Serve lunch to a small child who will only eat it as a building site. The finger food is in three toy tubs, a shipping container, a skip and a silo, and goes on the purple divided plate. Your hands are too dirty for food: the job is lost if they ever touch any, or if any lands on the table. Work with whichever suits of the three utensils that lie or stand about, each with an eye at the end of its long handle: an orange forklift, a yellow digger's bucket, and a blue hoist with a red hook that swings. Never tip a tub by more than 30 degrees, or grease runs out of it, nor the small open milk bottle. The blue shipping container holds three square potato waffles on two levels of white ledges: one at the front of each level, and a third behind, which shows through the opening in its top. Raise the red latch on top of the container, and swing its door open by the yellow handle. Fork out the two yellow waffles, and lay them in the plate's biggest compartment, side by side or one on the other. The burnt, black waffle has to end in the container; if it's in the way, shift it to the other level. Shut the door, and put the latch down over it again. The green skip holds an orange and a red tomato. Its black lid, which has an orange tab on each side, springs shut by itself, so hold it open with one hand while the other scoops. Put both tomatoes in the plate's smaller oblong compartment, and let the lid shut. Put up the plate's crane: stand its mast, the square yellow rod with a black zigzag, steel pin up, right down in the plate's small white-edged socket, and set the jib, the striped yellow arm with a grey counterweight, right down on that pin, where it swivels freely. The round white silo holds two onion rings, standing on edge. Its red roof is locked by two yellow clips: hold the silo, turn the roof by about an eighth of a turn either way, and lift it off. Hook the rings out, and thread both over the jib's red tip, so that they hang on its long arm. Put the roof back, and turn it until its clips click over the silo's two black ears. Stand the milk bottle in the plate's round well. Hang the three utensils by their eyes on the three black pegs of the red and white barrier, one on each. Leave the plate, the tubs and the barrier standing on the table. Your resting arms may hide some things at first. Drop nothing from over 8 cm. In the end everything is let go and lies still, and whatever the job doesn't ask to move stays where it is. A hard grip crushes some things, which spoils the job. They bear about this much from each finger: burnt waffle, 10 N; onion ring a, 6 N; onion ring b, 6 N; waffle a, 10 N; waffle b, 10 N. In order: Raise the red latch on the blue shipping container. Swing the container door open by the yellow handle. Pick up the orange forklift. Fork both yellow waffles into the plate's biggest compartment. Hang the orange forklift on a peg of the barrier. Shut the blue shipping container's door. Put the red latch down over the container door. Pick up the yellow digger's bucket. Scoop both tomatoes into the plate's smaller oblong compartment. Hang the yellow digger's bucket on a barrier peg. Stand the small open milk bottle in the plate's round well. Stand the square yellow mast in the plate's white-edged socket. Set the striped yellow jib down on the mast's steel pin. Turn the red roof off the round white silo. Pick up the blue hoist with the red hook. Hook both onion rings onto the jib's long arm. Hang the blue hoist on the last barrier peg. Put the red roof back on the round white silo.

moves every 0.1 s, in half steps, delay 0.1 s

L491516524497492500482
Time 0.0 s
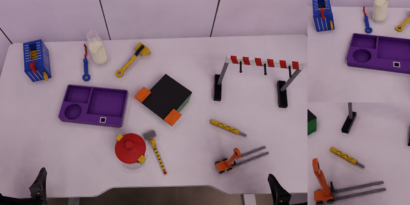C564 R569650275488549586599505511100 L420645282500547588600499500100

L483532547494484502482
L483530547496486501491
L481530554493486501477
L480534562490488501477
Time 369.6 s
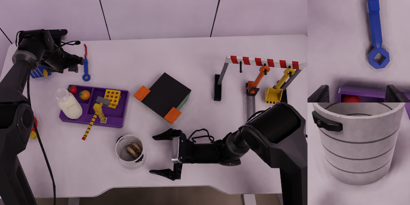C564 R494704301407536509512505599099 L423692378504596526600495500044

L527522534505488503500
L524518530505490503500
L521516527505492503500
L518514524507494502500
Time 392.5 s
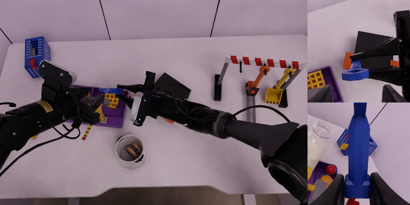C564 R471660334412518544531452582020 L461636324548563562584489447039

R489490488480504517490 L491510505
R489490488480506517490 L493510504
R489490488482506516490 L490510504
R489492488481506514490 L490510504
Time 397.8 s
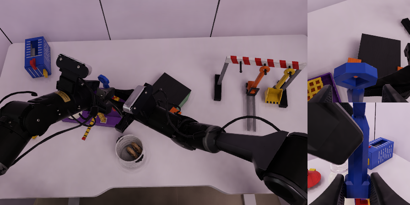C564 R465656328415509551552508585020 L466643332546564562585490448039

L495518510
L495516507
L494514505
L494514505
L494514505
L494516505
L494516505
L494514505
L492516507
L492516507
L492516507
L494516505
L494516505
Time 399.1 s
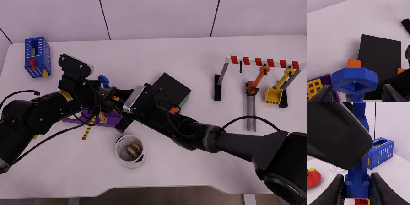C564 R465656328415510551552508585020 L466644333546564562585490448039

L493514504
L493512504
L493512504
L494512502
L493512504
L493512504
L493512504
L494512502
L494512502
L494512502
L494510502
L494510502
L494512502
L493514504
L494514502500500503479
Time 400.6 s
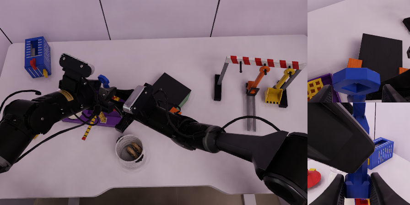C564 R465656328415510551552508585020 L466644333545564562585490448039

L494512502501500502479
L496510501500500500489
L496508501
L496506501
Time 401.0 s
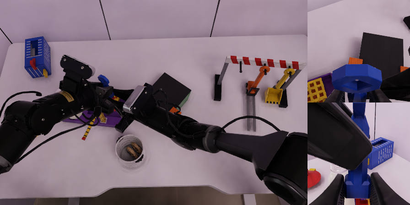C564 R465656328415510551552508585020 L466645333546564562584491447018

L496506501
L496506501498498501482
L497504503498498501482
L497504503500498500488
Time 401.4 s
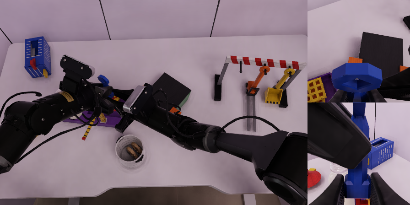C564 R465656328415510551552508585020 L466646333546564561584490447013

L497502503500498500488
L497502503500498500488
L497502503
L497502503
L497504503
L497502503
hold
L497502503
L497502503
hold
L497502503
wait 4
R500500500500500500519
R500500500500500500519
R522498486500500500515
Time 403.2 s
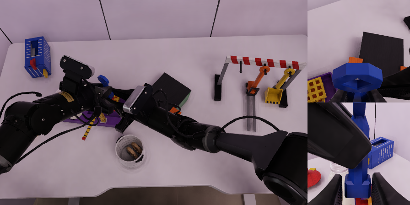C564 R465656328415510551552508585036 L465646334545564562585491448013

R543496473 L503500497
R561494463 L505498496
R565492459503498500500 L503498497
R567502458506490498500 L509512471501508502490
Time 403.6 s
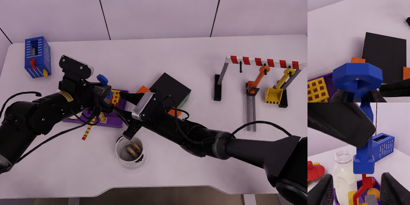C564 R474656321414510550551508586037 L465647334545564562585491449013

R564510452506480495500 L515526444503514503490
R556516451505476493500 L522534425505520503490
R550516451503476495500 L525530419510522502490
R539512460502480496500 L523520432508518501490
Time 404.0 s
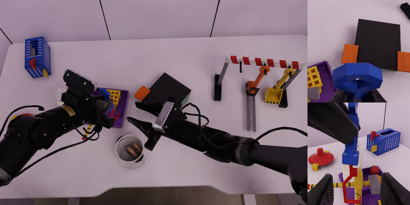C564 R484659314409512540541504591037 L467654323548565559581494441013

R539512463500482497500 L523518435510518499490
R538512464499484496500 L521516436508518501490
R536512468499484496500 L520518440507516499490
R526508475499488498500 L516510454504512499490
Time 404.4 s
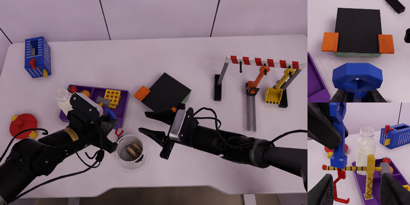C564 R490661309407514533534503594037 L470658314552564557576497435013

R524508476499488498500 L512506463504510499490
R524508479496490498500 L512504468504508499490
R524508479496490498500 L510504472504506499490
R521508482496492498500 L509502476504506499490
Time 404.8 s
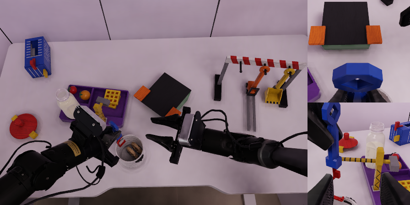C564 R493662306405515527528504596037 L471660308554563555573498432013

R518508484497494497500 L507498481504506499490
R517506486497494497500 L507498481503506497490
R515506487497494497500 L507498481503506497490
R517506486497494500500 L508498479503506497490
